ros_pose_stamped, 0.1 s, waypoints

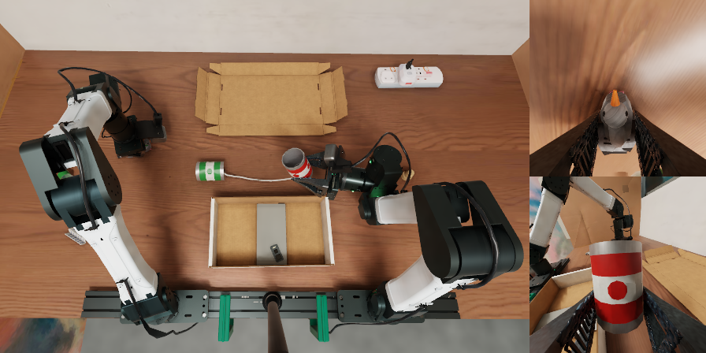R 306 -63 136, 20 98 -8, 98 -20 -7, 52. L 414 382 13, -1 1 -100, -95 -31 0, 42. Camera 65 30 790, 32 -1 -95, 0 -100 1
right_pose: {position: {x: 0.3063, y: -0.0630, z: 0.1357}, orientation: {x: -0.586, y: -0.444, z: -0.509, w: 0.448}}
right_gripper: {position: 0.0524}
left_pose: {position: {x: 0.4145, y: 0.3821, z: 0.0133}, orientation: {x: -0.808, y: 0.589, z: 0.005, w: 0.001}}
left_gripper: {position: 0.0422}

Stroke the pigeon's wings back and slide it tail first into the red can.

right_pose: {position: {x: 0.3063, y: -0.0631, z: 0.1363}, orientation: {x: -0.584, y: -0.446, z: -0.510, w: 0.447}}
right_gripper: {position: 0.0402}
left_pose: {position: {x: 0.4085, y: 0.3801, z: 0.0133}, orientation: {x: -0.814, y: 0.580, z: 0.006, w: -0.002}}
left_gripper: {position: 0.0197}
